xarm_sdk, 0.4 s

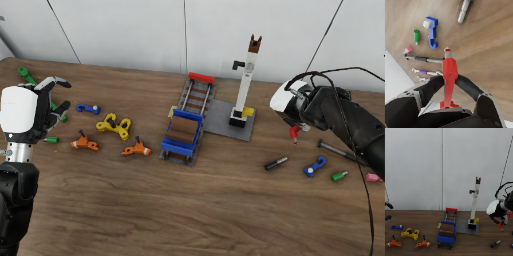R 564 -278 74, -6 -66 -75, 54 61 -58, 11, tips -7 140 175, -4 171 170, -12 129 110, -34 125 105, -51 127 109. L 529 297 174, 68 -45 -58, 61 -9 79, 31, tips 53 130 170, 49 182 163, 41 132 105, 62 128 97, 78 128 96. Camera 170 -50 759, 46 6 -88, 12 -99 -1
right.set_servo_cartesian([564.5, -278.0, 73.6, -142.6, 18.5, 152.2])
right.set_gripper_position(91)
right.move_thumb(-6.7, 140.1, 175.2)
right.move_index(-4.1, 170.9, 169.9)
right.move_middle(-12.2, 129.0, 110.3)
right.move_ring(-34.1, 125.1, 105.0)
right.move_little(-50.8, 126.9, 108.9)
left.set_servo_cartesian([528.6, 296.7, 174.4, 126.5, 12.4, 65.7])
left.set_gripper_position(257)
left.move_thumb(53.3, 130.1, 170.0)
left.move_index(48.9, 182.1, 163.5)
left.move_middle(40.7, 131.8, 105.3)
left.move_ring(62.2, 128.3, 97.1)
left.move_little(77.8, 127.9, 95.8)

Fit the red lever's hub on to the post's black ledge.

right.set_servo_cartesian([536.8, -256.5, 88.0, -148.7, 13.6, 149.7])
right.set_gripper_position(0)
right.move_thumb(-6.7, 139.9, 175.3)
right.move_index(-4.2, 171.0, 169.9)
left.set_servo_cartesian([523.9, 262.2, 177.2, 129.2, 16.4, 60.3])
left.set_gripper_position(249)
left.move_thumb(53.2, 130.5, 169.9)
